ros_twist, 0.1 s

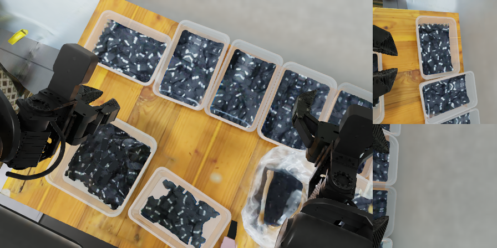R 501 -240 129, 83 10 -55, 14 -99 3, 95. L 291 145 119, 49 -3 -87, -5 -100 0, 23. Camera 178 -88 960, 17 9 -98, 47 -88 0

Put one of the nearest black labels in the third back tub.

right_twist: {linear: {x: 0.000, y: 0.000, z: 0.000}, angular: {x: 0.00, y: 0.00, z: 0.00}}
right_gripper: {position: 0.095}
left_twist: {linear: {x: -0.133, y: -0.048, z: -0.001}, angular: {x: 0.07, y: 0.34, z: 0.12}}
left_gripper: {position: 0.022}
